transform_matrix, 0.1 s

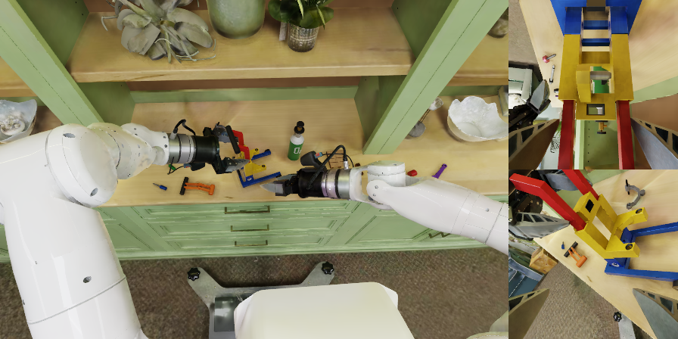R 437 -17 105, 31 81 -50, 54 -58 -61, 87. L 531 69 150, 25 -84 -48, 96 29 0, 70. Camera 85 53 809, 50 -2 -87, -5 -100 0
right matrix: 0.784 0.536 0.313 0.437 0.077 -0.584 0.808 -0.017 0.616 -0.609 -0.499 0.105; gripper: 0.087
left matrix: -0.141 0.958 0.250 0.531 0.460 0.287 -0.840 0.069 -0.877 -0.004 -0.481 0.150; gripper: 0.070

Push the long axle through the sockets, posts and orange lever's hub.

right matrix: 0.785 0.535 0.312 0.437 0.077 -0.584 0.808 -0.018 0.615 -0.610 -0.500 0.105
left matrix: -0.140 0.958 0.250 0.529 0.463 0.286 -0.839 0.074 -0.875 -0.002 -0.484 0.153; gripper: 0.078
